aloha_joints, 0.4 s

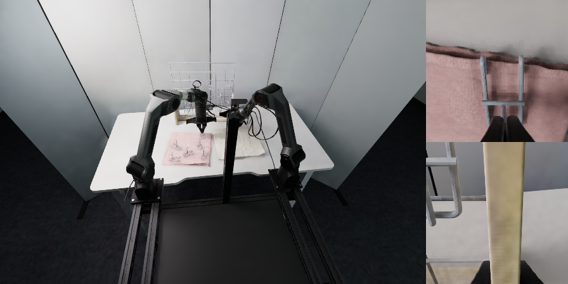R joints 34 124 -57 56 -47 -27, 474 -147 88, 91 -11 -41, -11 -99 1, 11. L joints -36 126 -93 1 60 -37, 354 50 57, 2 -1 -100, -1 -100 1, 2. Camera -487 81 780, 71 -8 -70, -11 -99 0
[-0.631, 2.207, -1.630, 0.016, 1.051, -0.638, 0.02, 0.598, 2.161, -1.000, 0.970, -0.819, -0.468, 0.11]

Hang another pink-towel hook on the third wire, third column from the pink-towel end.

[-0.626, 2.178, -1.645, 0.007, 1.093, -0.637, 0.00, 0.598, 2.161, -1.000, 0.970, -0.819, -0.468, 0.00]
